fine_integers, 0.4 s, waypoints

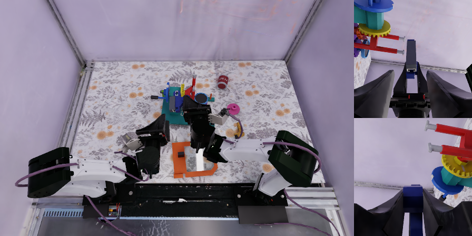R 310 -15 255, 100 -1 1, 0 -18 -98, 24. L 231 80 233, 100 1 0, 0 20 98, 45. Camera -194 15 965, 51 2 -86, 1 -100 -1
30996,-1491,25546,-13328,11242,-13571,2389,23051,8018,23334,10575,13064,10627,4470

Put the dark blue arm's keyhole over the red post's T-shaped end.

30995,-1482,25551,-13314,11250,-13561,0,26392,6620,23712,10421,13002,10548,4436
